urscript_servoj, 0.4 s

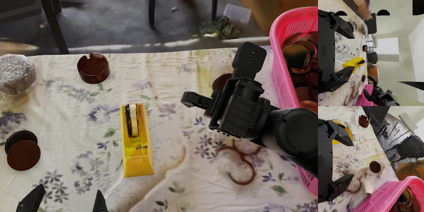R joints -46 -29 51 -98 -113 14 -79, 558 -78 97, 51 6 -86, -33 -91 -26, 108. L joints 47 14 9 -144 15 15 -3, 380 228 144, 96 -16 -23, -16 -99 0, 108. Camera 153 72 775, 53 -3 -85, -6 -100 0
servoj([-0.7958, -0.4991, 0.8930, -1.7153, -1.9806, 0.2476, -1.3816]) # right
rq_move(0) # right
servoj([0.8139, 0.2482, 0.1601, -2.5112, 0.2543, 0.2633, -0.0548]) # left
rq_move(0) # left

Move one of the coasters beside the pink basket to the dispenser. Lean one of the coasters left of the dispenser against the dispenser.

servoj([-1.0167, -0.4129, 1.2142, -1.4629, -1.9116, 0.0647, -1.3959]) # right
